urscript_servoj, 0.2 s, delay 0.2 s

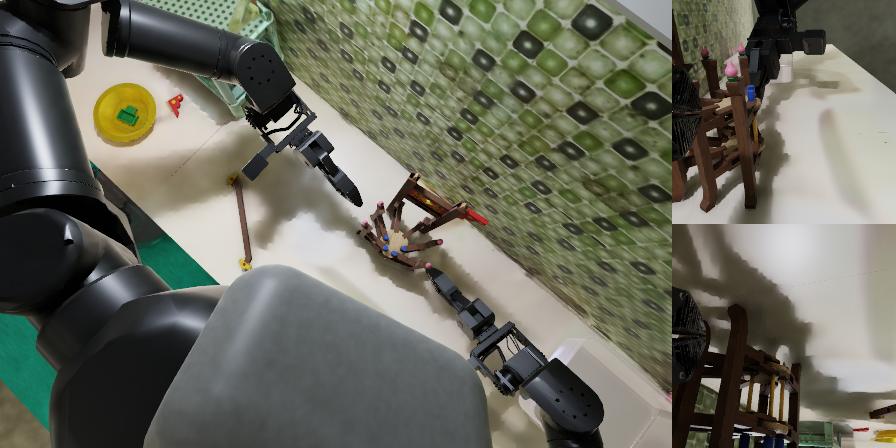R joints -17 -63 52 -99 61 -37 -6, 315 -108 46, 19 85 -50, 11 48 87, 0. L joints 97 114 61 -99 -55 -38 30, 306 110 137, -6 -92 -40, 6 40 -92, 0. Camera 160 37 851, 11 10 -99, 67 -74 0
servoj([-0.3033, -1.0973, 0.9054, -1.7246, 1.0644, -0.6516, -0.1120]) # right
rq_move(255) # right
servoj([1.6878, 1.9817, 1.0609, -1.7327, -0.9534, -0.6701, 0.5180]) # left
rq_move(255) # left

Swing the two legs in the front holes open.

servoj([-0.3048, -1.0973, 0.9054, -1.7250, 1.0644, -0.6516, -0.1102]) # right
servoj([1.8891, 2.1755, 0.9606, -1.4761, -0.9975, -0.4557, 0.7653]) # left
